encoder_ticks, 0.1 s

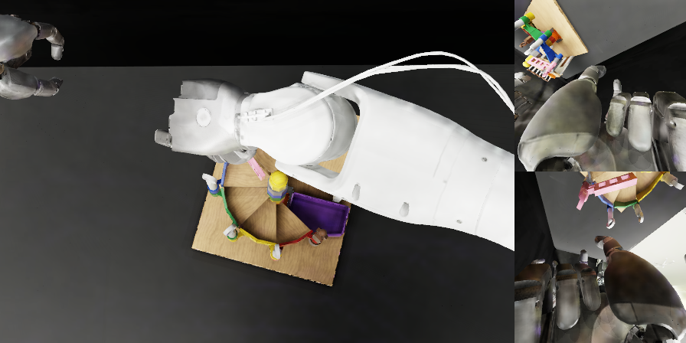R joints 113 -15 -24 83 -103 -3 17, 452 120 288, 15 19 -97, -40 -88 -24, 29, tips -49 -76 196, -45 -111 196, -26 -77 96, -8 -80 90, 10 -86 79. L joints 80 -61 20 73 -101 28 8, 565 331 251, 3 -26 -97, 99 12 0, 29, tips -47 77 194, -46 113 194, -25 79 99, -6 81 93, 14 87 84. Camera 260 33 1030, 20 0 -98, 2 -100 0
3332,1874,1780,2988,881,2015,2237,29,-49,-76,196,-45,-111,196,-26,-77,96,-8,-80,90,10,-86,79,2963,1357,2274,2877,904,2365,2140,29,-47,77,194,-46,113,194,-25,79,99,-6,81,93,14,87,84

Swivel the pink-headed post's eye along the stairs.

3324,1888,1792,2952,783,2073,2306,30,-49,-76,196,-45,-111,196,-26,-77,96,-8,-80,90,10,-86,79,2963,1357,2274,2877,904,2365,2140,31,-47,77,194,-45,113,194,-25,79,99,-6,81,93,14,87,84
